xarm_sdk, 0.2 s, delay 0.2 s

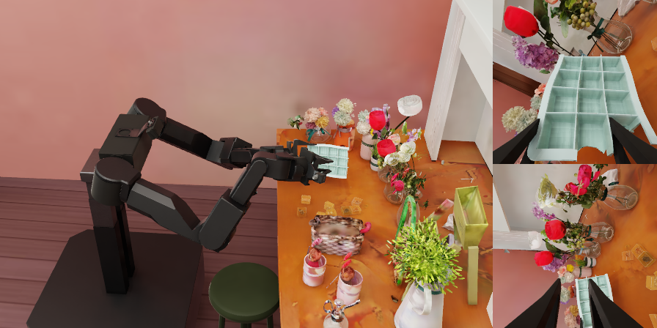R 780 -157 243, 86 45 -24, -13 -27 -96, 29. L 747 91 119, 99 16 0, 8 -49 -87, 68. Base. Camera 645 -1566 1204, -7 82 -56, 100 8 0
right.set_servo_cartesian([780.4, -157.1, 243.3, -104.2, -9.9, -59.9])
right.set_gripper_position(246)
left.set_servo_cartesian([747.5, 91.0, 118.8, -90.3, -29.7, -80.5])
left.set_gripper_position(578)
base.move(0.0, 0.0, 0.0)

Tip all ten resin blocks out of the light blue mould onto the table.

right.set_servo_cartesian([780.4, -157.0, 243.3, -104.3, -9.8, -59.9])
right.set_gripper_position(255)
left.set_servo_cartesian([743.4, 109.9, 107.2, -97.6, -44.7, -78.1])
left.set_gripper_position(233)
